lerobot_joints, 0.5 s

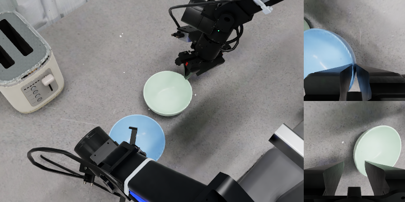R joints 21 110 57 -24 -15 38, 314 -83 79, 8 33 -94, 26 90 34, 39. L joints 0 80 35 -31 16 -35, 237 206 116, 18 -28 -94, -53 78 -33, 7. Camera 41 347 943, 31 -31 -90, -71 -70 0
{"right_j1.pos": 21.0, "right_j2.pos": 109.9, "right_j3.pos": 57.4, "right_j4.pos": -24.3, "right_j5.pos": -15.3, "right_j6.pos": 37.7, "right_grip.pos": 42, "left_j1.pos": 0.4, "left_j2.pos": 79.8, "left_j3.pos": 34.6, "left_j4.pos": -31.2, "left_j5.pos": 16.5, "left_j6.pos": -35.4, "left_grip.pos": 7}

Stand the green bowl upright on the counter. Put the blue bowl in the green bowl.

{"right_j1.pos": 17.7, "right_j2.pos": 105.4, "right_j3.pos": 58.5, "right_j4.pos": -31.4, "right_j5.pos": -15.1, "right_j6.pos": 34.3, "right_grip.pos": 49, "left_j1.pos": 0.4, "left_j2.pos": 79.8, "left_j3.pos": 34.5, "left_j4.pos": -31.3, "left_j5.pos": 16.6, "left_j6.pos": -35.1, "left_grip.pos": 0}
